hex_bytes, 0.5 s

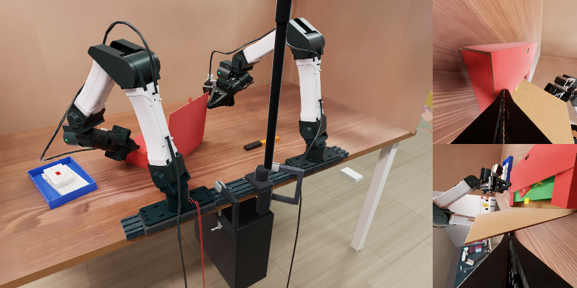R -22 395 973, -67 36 -65, 15 92 35, 0. L -269 494 852, 45 57 69, 28 -82 49, 0. Camera 565, 0 49 87, 100 0 0

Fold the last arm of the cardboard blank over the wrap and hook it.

B1C8168D87418137DBFFF8037FA7F97F87FD7F8FFF
